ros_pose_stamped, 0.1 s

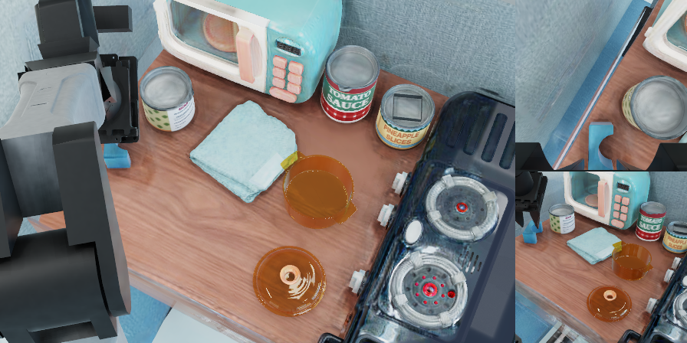R 297 225 48, 42 22 -88, 49 -87 1, 36. Camera -15 -140 858, 39 20 -90, 46 -89 0
pose: {position: {x: 0.2971, y: 0.2251, z: 0.0484}, orientation: {x: -0.938, y: -0.246, z: -0.238, w: 0.057}}
gripper: {position: 0.0363}

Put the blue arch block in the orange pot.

pose: {position: {x: 0.3003, y: 0.2272, z: 0.0505}, orientation: {x: -0.937, y: -0.244, z: -0.244, w: 0.059}}
gripper: {position: 0.0375}
